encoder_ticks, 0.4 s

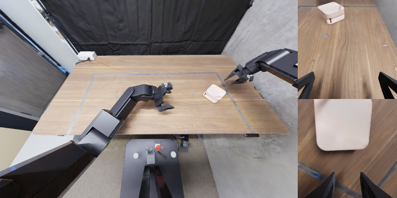R joints -62 57 73 -55 67 37 -71, 588 -491 91, 5 33 -94, 72 64 26, 38. L joints 21 -8 -35 88 33 -52 -47, 455 -99 88, 2 -88 -47, -100 -3 0, 99. Torso joints 15. Base. Camera 220 26 507, 50 0 -87, 0 -100 0
1339,2693,2879,1420,2806,2474,1245,38,2285,1958,1655,3055,2428,1454,1515,99,15,0,0,2048

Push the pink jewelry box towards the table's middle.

1353,2682,2879,1432,2801,2464,1266,38,2264,1958,1656,3049,2359,1454,1578,99,15,0,0,2048
